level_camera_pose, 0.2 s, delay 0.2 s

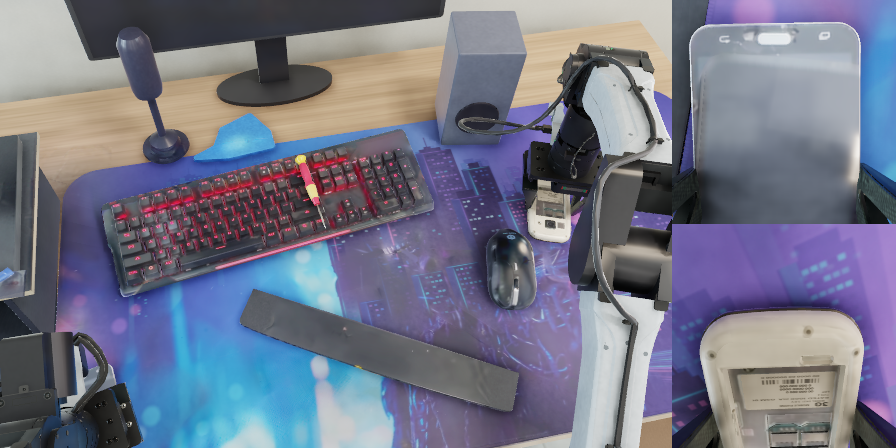R 314 736 546, -1 100 -3, 98 0 -19, 62. L -285 730 217, -16 92 37, 92 0 39, 77. Camera 751, 0 82 57, 100 0 0
R578684386499600497598500481062 L429682304484592537592500539077

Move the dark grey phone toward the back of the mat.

R579683387499600499598501481055 L428683304484592537592500540070
